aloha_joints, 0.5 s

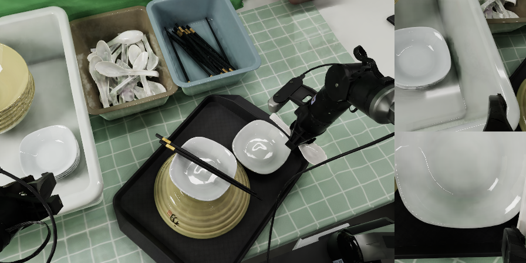R joints -4 82 -46 9 56 -37, 240 -286 87, 5 11 -99, 48 -88 -7, 16. L joints -11 45 -44 -16 45 2, 237 207 252, 70 -34 -63, -25 -94 23, 29. Camera 7 21 749, 43 -14 -89, -31 -95 0
[-0.198, 0.794, -0.773, -0.275, 0.777, 0.031, 0.29, -0.073, 1.439, -0.808, 0.163, 0.978, -0.644, 0.16]

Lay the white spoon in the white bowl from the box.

[-0.198, 0.794, -0.773, -0.275, 0.777, 0.031, 0.30, 0.110, 1.537, -0.882, 0.243, 0.861, -0.481, 0.00]
